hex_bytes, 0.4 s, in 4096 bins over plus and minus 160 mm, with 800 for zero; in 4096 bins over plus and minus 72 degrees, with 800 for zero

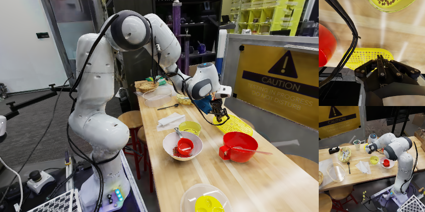R 309 500 747, 33 94 11, -31 0 95, 6. Camera 551, -3 47 88, 100 6 0

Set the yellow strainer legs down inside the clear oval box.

860A044047468B88DBFFD
